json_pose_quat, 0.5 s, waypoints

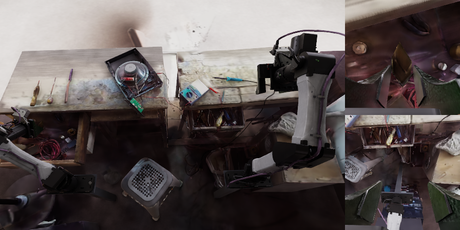R 279 -439 313, 47 1 -88, 3 -100 0, 87. L 310 677 -40, 76 -21 -62, -27 -96 0, 41. Camera -152 -49 933, 47 -2 -88, -3 -100 0
{"right": {"position": [0.279, -0.439, 0.313], "rotation": [0.001, -0.971, -0.013, -0.240], "gripper": 0.087}, "left": {"position": [0.310, 0.677, -0.040], "rotation": [0.059, 0.892, -0.121, 0.432], "gripper": 0.041}}

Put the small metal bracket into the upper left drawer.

{"right": {"position": [0.278, -0.439, 0.313], "rotation": [0.002, -0.971, -0.012, -0.240]}, "left": {"position": [0.322, 0.683, -0.063], "rotation": [0.050, 0.883, -0.134, 0.447], "gripper": 0.000}}
